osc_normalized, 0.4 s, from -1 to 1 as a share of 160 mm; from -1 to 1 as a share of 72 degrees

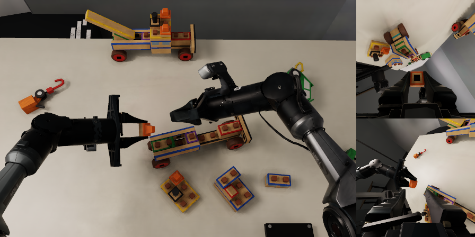R 318 -10 249, 6 84 -54, 55 -48 -69, 47. L 304 87 185, 26 -81 -52, 92 3 40, 30. Camera 9 5 865, 43 -1 -90, 0 -100 1

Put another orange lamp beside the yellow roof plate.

[0.011, 0.110, -0.036, 0.006, 0.014, -0.015, 0.06, 0.059, -0.086, 0.095, -0.059, -0.010, 0.038, 0.63]
